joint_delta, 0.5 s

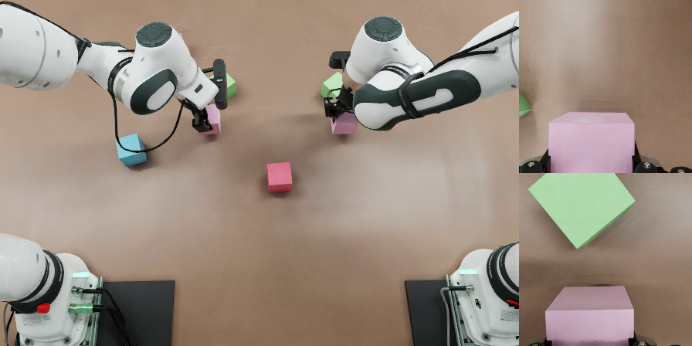R joints 15 17 22 -132 -9 149 43, 415 -202 65, -1 2 -100, 2 -100 -2, 55. L joints -8 21 -29 -133 8 157 45, 424 170 62, 0 -17 -99, -100 -5 1, 59. Camera -98 24 1029, 35 1 -94, -1 -100 -1

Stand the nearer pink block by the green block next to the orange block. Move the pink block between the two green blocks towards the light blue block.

R519549475530464511525459 L490525515501523522507460
